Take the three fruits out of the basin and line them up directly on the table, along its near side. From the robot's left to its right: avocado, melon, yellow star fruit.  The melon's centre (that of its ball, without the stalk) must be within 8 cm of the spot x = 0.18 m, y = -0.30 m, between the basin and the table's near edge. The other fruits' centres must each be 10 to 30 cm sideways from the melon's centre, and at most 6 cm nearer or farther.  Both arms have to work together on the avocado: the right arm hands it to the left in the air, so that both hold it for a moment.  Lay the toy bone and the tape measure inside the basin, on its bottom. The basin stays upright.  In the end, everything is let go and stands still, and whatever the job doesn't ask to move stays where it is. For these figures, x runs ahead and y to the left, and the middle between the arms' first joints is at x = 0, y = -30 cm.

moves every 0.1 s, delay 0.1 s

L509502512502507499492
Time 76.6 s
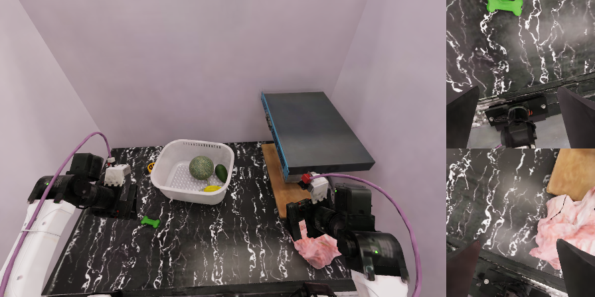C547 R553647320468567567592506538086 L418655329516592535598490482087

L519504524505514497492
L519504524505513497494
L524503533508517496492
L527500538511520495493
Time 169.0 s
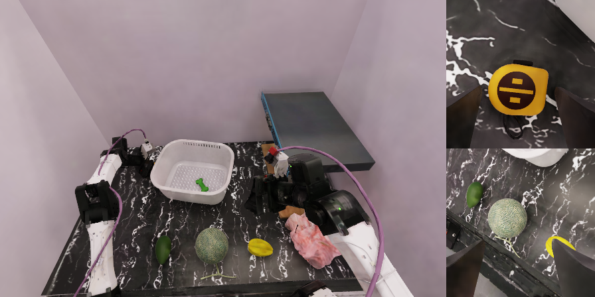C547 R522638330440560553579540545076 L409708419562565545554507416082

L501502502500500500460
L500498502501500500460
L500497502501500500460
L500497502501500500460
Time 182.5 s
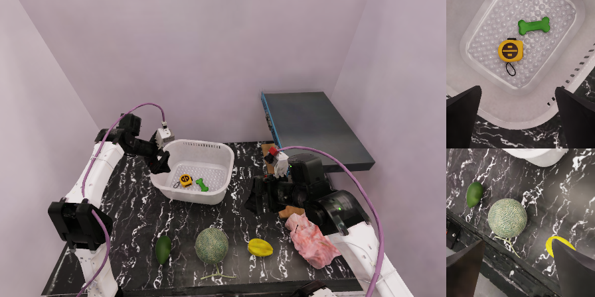C547 R522638330440560553579540545076 L444657385563570533542505410083

L500497501
L500497501
L500497501
L500497501
L500497501
L500497501
L500497501
L500497501
L500497501
L500498501
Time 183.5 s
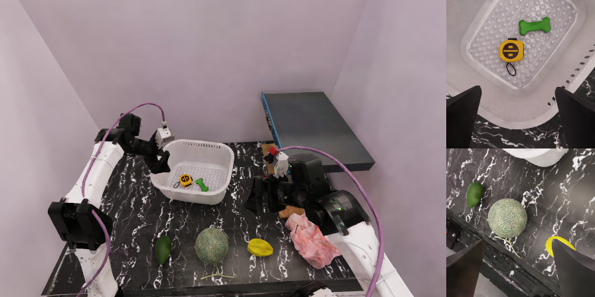C547 R522638330440560553579540545076 L444657386563570534542506410083

done
